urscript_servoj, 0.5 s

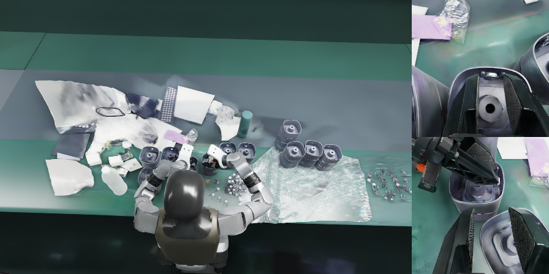R joints -46 -50 25 -10 38 45 46, 307 -44 133, 25 79 -56, 95 -32 -2, 30. L joints -47 24 -22 -14 -91 67 67, 338 24 104, 69 -24 -68, -32 -95 1, 20. Camera -197 -50 1141, 53 0 -85, 3 -100 2
servoj([-0.7998, -0.8762, 0.4322, -0.1741, 0.6699, 0.7863, 0.8034]) # right
rq_move(161) # right
servoj([-0.8251, 0.4109, -0.3885, -0.2404, -1.5935, 1.1607, 1.1756]) # left
rq_move(194) # left

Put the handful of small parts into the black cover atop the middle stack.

servoj([-0.7807, 0.4160, -0.4298, -0.2439, -1.4714, 1.1205, 1.0747]) # left
rq_move(234) # left
